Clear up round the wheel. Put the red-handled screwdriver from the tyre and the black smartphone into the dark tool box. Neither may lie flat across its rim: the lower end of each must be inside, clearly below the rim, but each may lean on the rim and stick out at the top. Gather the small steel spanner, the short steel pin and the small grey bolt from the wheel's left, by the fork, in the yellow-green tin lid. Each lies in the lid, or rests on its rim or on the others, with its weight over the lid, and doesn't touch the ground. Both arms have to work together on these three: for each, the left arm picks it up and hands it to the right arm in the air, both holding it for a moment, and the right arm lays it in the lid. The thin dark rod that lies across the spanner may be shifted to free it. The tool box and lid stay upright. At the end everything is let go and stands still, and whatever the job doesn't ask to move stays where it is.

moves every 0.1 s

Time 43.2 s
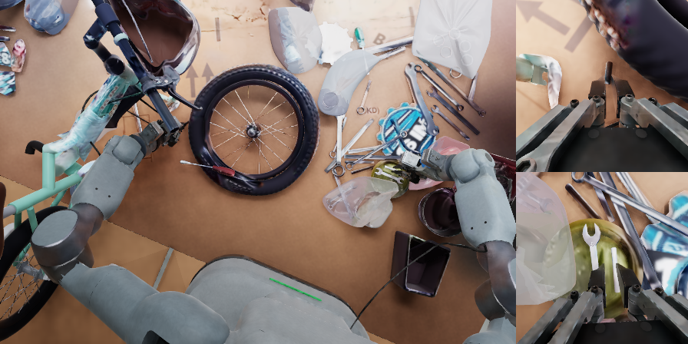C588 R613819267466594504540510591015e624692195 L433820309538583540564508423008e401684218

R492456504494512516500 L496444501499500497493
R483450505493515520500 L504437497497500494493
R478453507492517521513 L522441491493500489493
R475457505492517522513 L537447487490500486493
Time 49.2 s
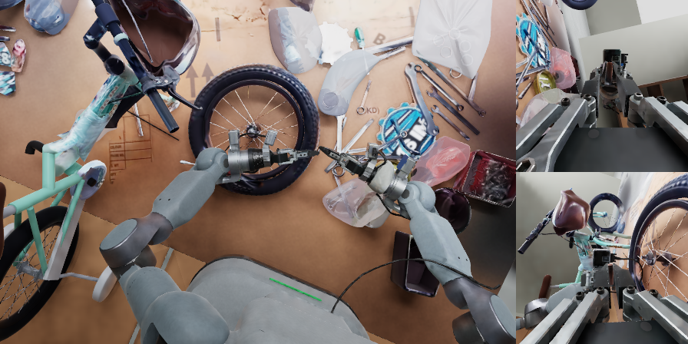C588 R539766279412507546521595525007e620709172 L544768276599493510495402482020e424713211

L482502498
R507500497500500499494 L467508497493494507526
R514500494500499498494 L457512497486490512526
R527507491501495492494 L454514490480487516519
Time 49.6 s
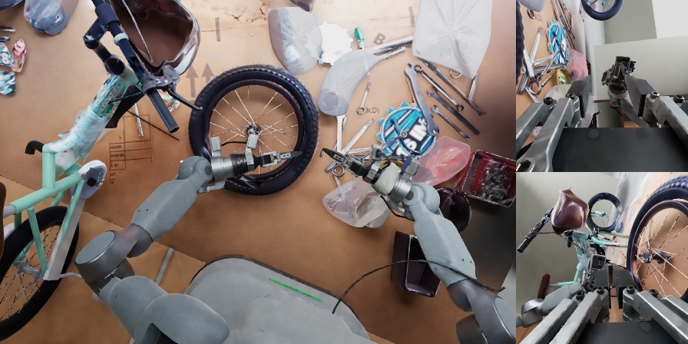C588 R541767278412509546522594525007e622708171 L532773276598505518506400493041e415707205

R535512491502491485494 L458513490478484518505e451454474
R545518496502487477494e525468522 L460511487477484519500e456449482
R547523497502484473494e522464529 L460512487476485520500
R547523499502483471494 L461511488476484519500
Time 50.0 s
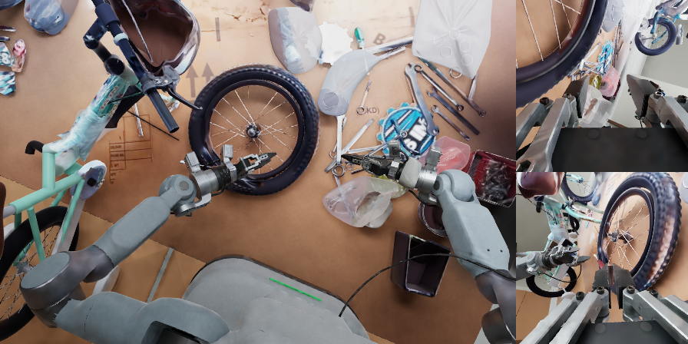C588 R560776273412539527546581535007e630696180 L509783273582546535533413537046e397686197

R547525498502484471494 L461511490477484519500
R548524497502483471494 L461512490477484519500
R547524497502483471494 L460512492477484519500
R545523498502483471494 L460513492476484520500e498497498
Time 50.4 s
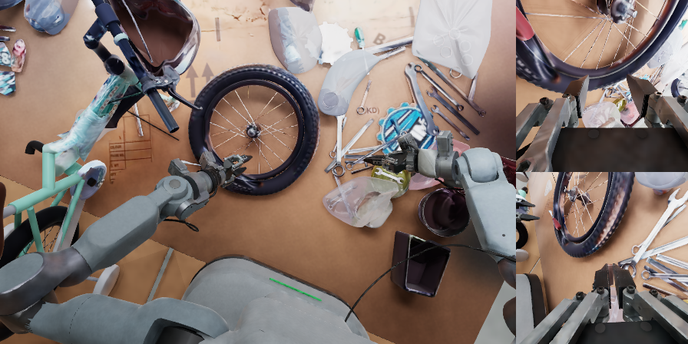C588 R581788271432572509565556551007e634685190 L489790268554579529541445573046e391675200

R543524497502483472494 L459513494477483520500e505514494
R541525496502483472494 L461511497478482518500
R539527495502483471494 L461512499478483518500
R534527493501483473494 L466511501482486516500e517531508
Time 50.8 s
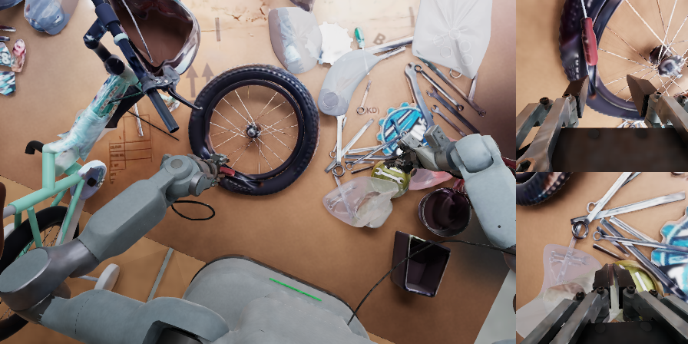C588 R600799270466594499568525569007e633678197 L472795264524597509531484594046e394680202

R530528492501483474494 L471511501485488514500e519535503
R523525493501487479494 L483508501490491508500
R516521493501489483494 L488504505495494505500
R511514495501492488494e494495511 L493504500497497503500e510516494
